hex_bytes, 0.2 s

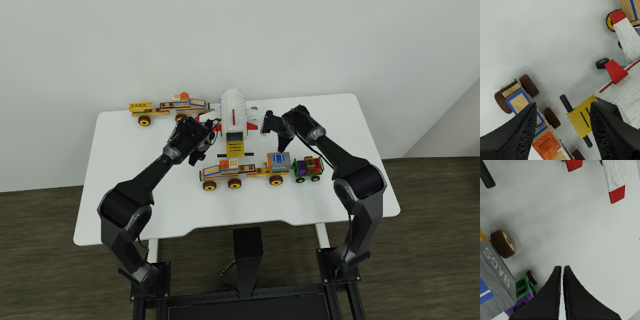R 149 832 577, 0 93 38, 33 -36 88, 2. L -130 803 515, -3 92 40, 40 -36 85, 50. Camera 1007, -1 87 50, 100 1 0

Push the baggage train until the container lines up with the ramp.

8137FD7FF7FB7F17F4FD476B79E80D87872B6B2802
